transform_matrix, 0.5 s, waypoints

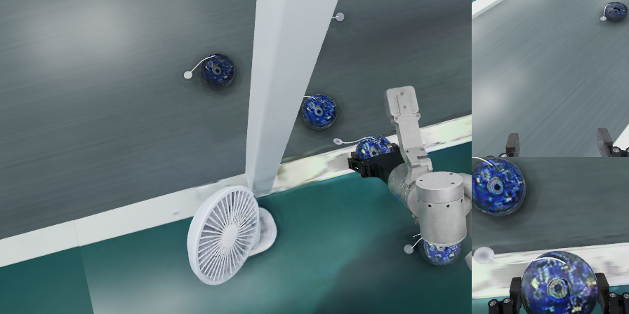R 395 -201 64, 48 15 -86, 28 -96 0, 64. L 259 425 210, 74 -32 -58, -40 -92 -1, 71. Camera 154 24 1054, 22 2 -98, 7 -100 0
right matrix: 0.829 0.285 0.481 0.395 0.244 -0.959 0.147 -0.201 0.502 -0.004 -0.865 0.064; gripper: 0.064
left matrix: 0.533 -0.403 0.744 0.259 -0.240 -0.915 -0.323 0.425 0.811 -0.007 -0.585 0.210; gripper: 0.071

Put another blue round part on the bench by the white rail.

right matrix: 0.823 0.316 0.472 0.350 0.275 -0.949 0.156 -0.223 0.498 0.002 -0.867 0.044; gripper: 0.053
